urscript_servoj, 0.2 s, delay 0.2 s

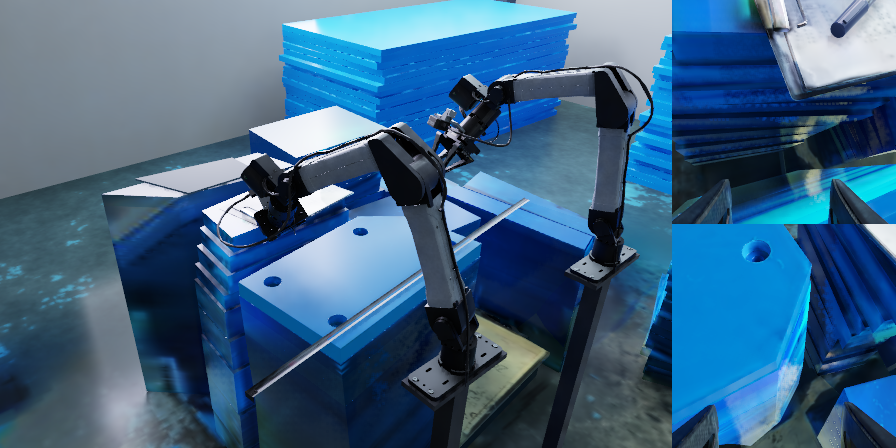R joints 14 98 83 -46 -39 -46, 370 -74 837, 22 70 -68, 95 -32 -2, 58. L joints 17 110 81 -26 28 11, 482 338 756, 62 -31 -72, -15 -95 27, 47. Camera -460 954 1401, 67 -56 -49, -64 -77 0
servoj([0.2435, 1.7024, 1.4525, -0.8068, -0.6737, -0.8082]) # right
rq_move(103) # right
servoj([0.2977, 1.9210, 1.4097, -0.4546, 0.4968, 0.1935]) # left
rq_move(134) # left

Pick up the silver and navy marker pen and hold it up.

servoj([0.2425, 1.7024, 1.4526, -0.8068, -0.6737, -0.8082]) # right
rq_move(102) # right
servoj([0.2046, 2.2963, 1.9179, -0.5586, 0.7278, 0.6570]) # left
rq_move(148) # left
